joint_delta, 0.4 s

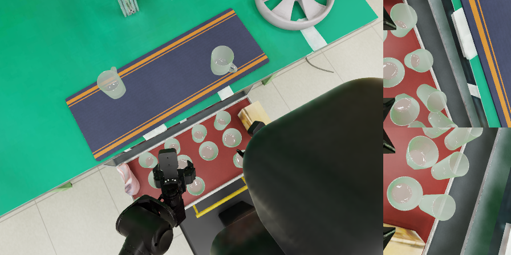R joints 29 -43 41 -116 -34 26 -29, 179 -130 -73, 51 25 -82, 42 -91 -2, 92. L joints 24 48 -38 -128 50 34 41, 220 140 -25, 53 -20 -83, -33 -94 1, 92. Camera 156 105 828, 17 -9 -98, -47 -89 0

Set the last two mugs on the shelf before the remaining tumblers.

R466474427399416616474499 L422503605458628625513500
